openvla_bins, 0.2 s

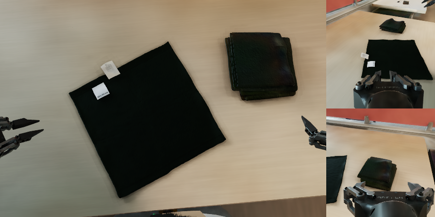R 348 0 870, -26 -58 77, 95 -32 7, 102. L -277 39 880, 72 -22 66, 48 84 -25, 22. Camera 1017, 0 -27 -96

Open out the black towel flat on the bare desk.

128 128 128 128 128 128 255 125 125 129 128 128 128 56
